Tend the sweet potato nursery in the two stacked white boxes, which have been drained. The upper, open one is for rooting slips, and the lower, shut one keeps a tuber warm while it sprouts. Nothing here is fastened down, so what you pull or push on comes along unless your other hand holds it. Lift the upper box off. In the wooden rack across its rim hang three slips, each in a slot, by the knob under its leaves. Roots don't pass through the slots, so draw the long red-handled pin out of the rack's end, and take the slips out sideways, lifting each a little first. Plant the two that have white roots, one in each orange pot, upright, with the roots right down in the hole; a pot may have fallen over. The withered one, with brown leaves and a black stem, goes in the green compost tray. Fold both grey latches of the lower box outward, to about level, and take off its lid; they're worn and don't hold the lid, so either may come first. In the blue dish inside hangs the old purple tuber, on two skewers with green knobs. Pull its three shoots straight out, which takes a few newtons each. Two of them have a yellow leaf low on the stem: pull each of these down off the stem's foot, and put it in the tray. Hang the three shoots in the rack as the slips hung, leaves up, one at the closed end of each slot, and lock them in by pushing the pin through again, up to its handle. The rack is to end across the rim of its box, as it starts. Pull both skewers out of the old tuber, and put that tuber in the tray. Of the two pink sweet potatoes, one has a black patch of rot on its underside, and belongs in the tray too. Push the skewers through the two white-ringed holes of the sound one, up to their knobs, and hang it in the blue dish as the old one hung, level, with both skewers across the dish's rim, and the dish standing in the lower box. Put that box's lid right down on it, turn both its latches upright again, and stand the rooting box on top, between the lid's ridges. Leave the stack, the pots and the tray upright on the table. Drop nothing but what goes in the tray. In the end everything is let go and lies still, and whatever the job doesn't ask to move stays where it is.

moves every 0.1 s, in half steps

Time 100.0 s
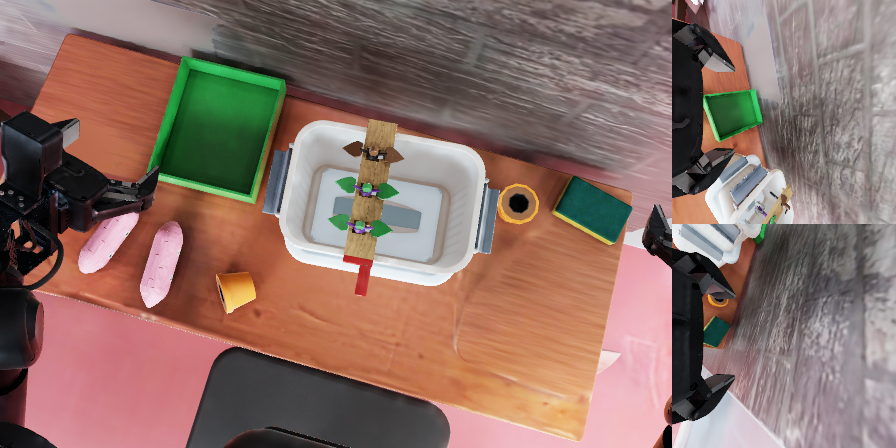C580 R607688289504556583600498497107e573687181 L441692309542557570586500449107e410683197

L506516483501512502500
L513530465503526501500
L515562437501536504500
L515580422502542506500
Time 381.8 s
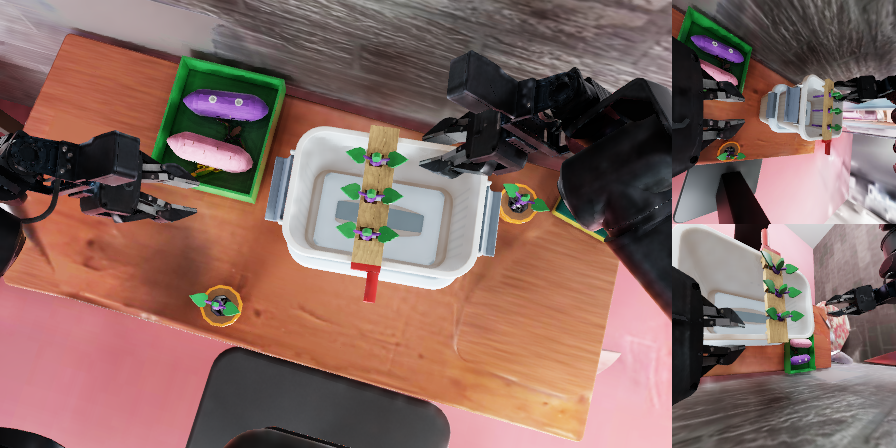C580 R532704307437578500517514598029e596652229 L456708294571570496494501400029e379660221

hold
hold
hold
R504478499
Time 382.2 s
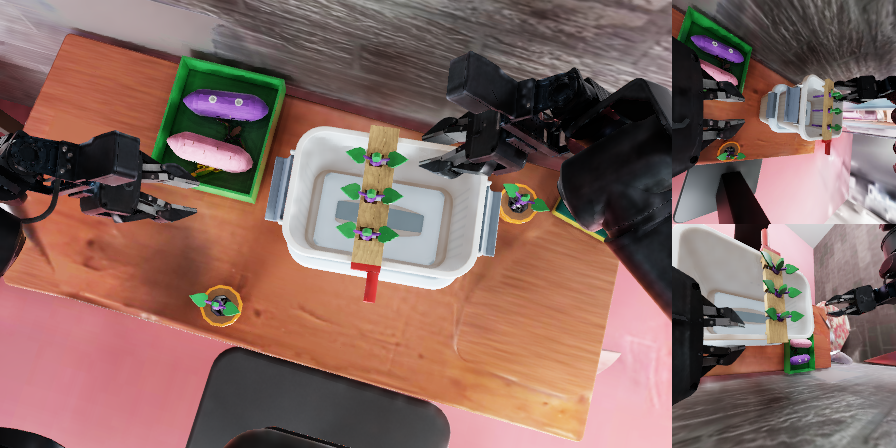C580 R532704307437578500517514598029e596651229 L456708294571570496494501400029e379660221

R506458500
R510428503
R511410502
R525392497506504504500
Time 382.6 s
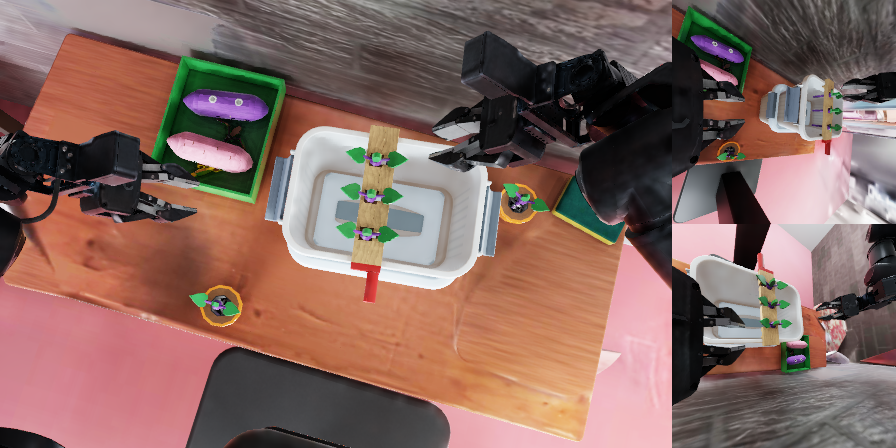C580 R534693306437578500517515597029e599647230 L456708294571570496494501400029e379660221

R534382489507510508500
R551402481510510509500
R555422477511508511500
R569474468509506512500
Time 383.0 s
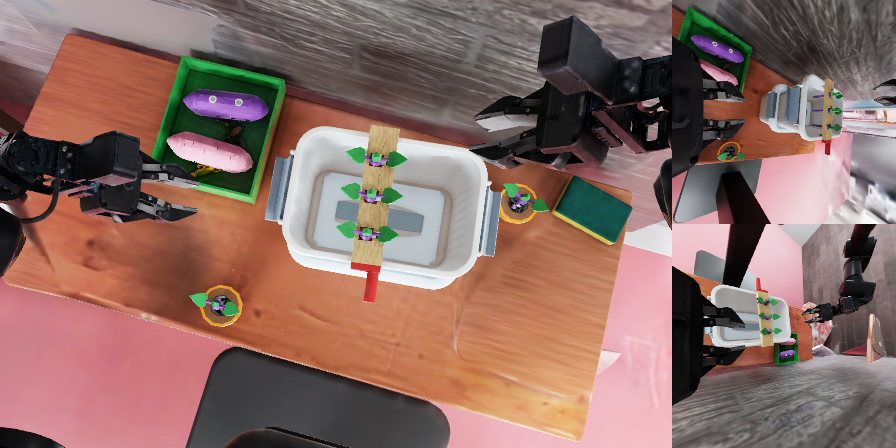C580 R544673302431572509522509597029e608643220 L456708294571570496494501400029e379660221

R577512460511504513500e539524411
R587554452509502514500e534532397
R589576447508500514500
R597580444505496513500
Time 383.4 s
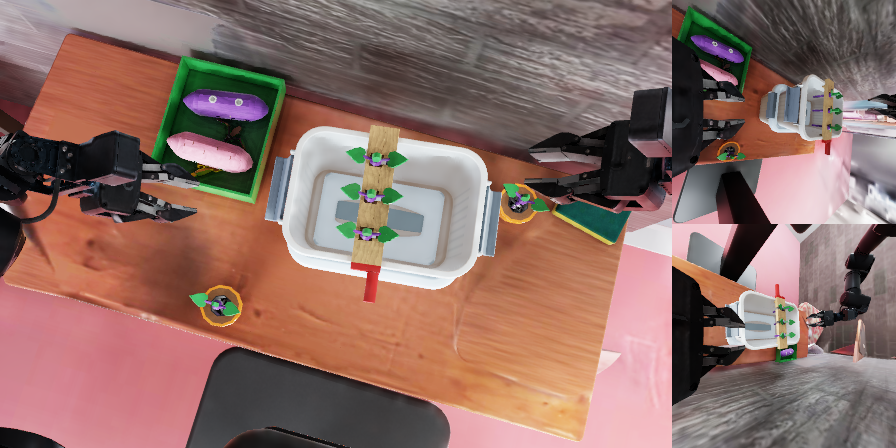C580 R560681294424564514520502598029e615647203 L456708294571570496494501400029e379660221

R598572444505492513500
R581544455504488511500
R564522465502486510500
R533504485502492506500
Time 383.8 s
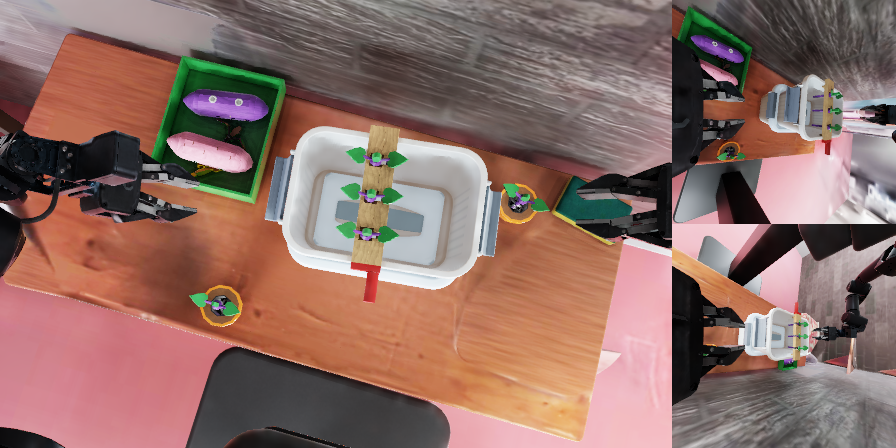C580 R574688286419558509511500599029e616648195 L456708294571570496494501400029e379660221

R513502500
hold
hold
hold
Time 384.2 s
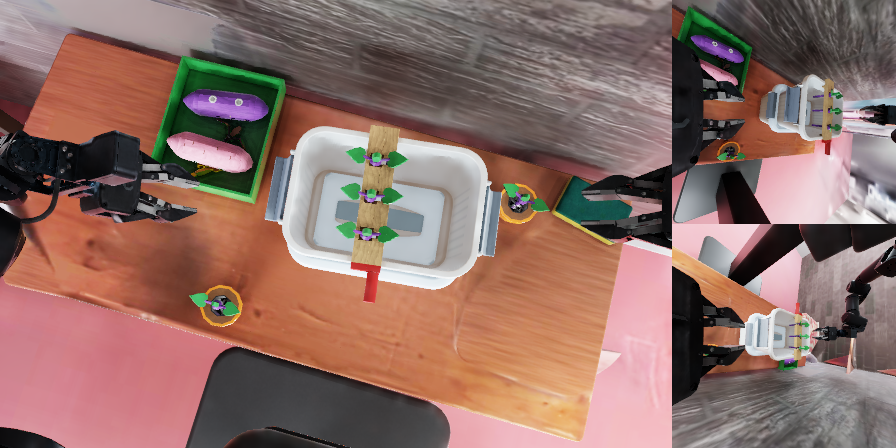C580 R575688286419558509511500599029e616648195 L456708294571570496494501400029e379660221

hold
hold
hold
hold
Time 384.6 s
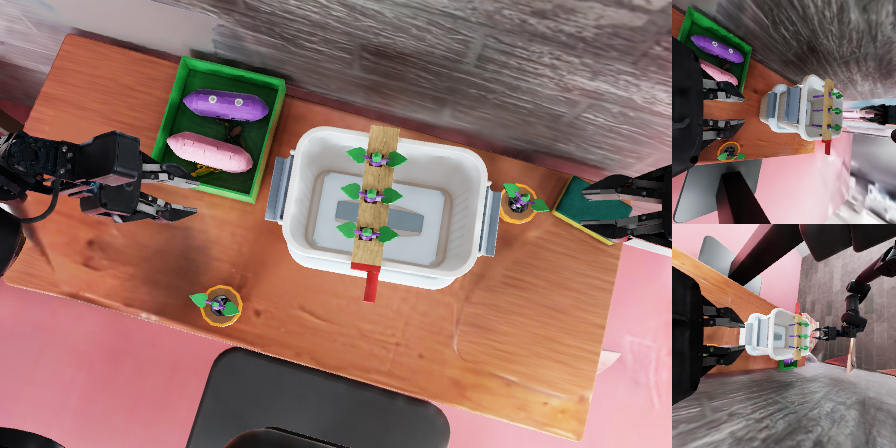C580 R575688286419558509511500599029e616648195 L456708294571570496494501400029e379660221

hold
hold
hold
hold
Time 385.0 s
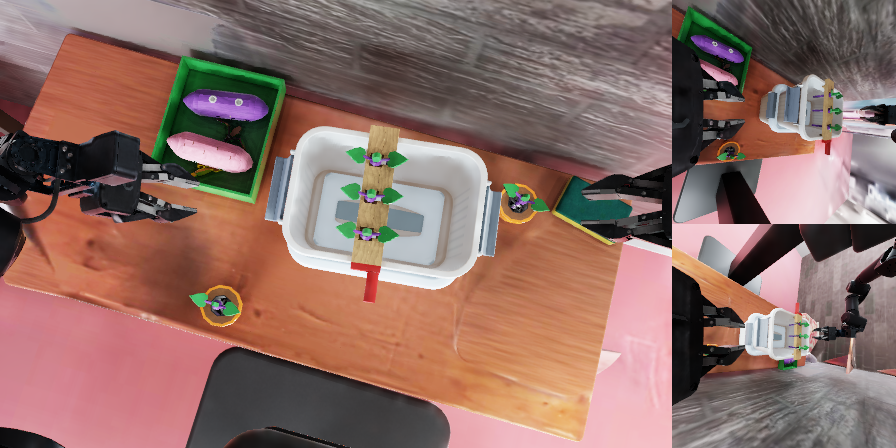C580 R575688286419558509511500599029e616648195 L456708294571570496494501400029e379660221

done
